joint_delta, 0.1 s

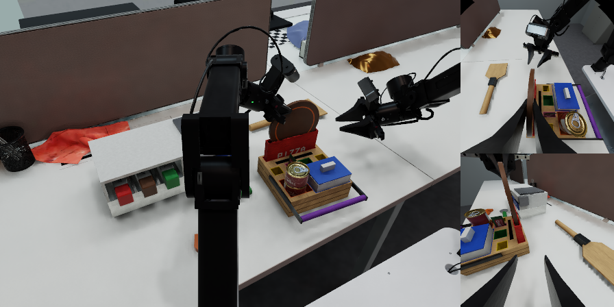R joints -19 109 60 -9 -71 -58, 407 -260 105, 44 86 -28, 89 -45 0, 43. L joints -29 130 128 -51 49 51, 420 -74 197, -7 -86 -51, -100 9 -1, 8. Camera -113 349 631, 68 -35 -65, -45 -89 0

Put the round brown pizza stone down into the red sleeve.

R500500500500500500501 L497508492503483501492
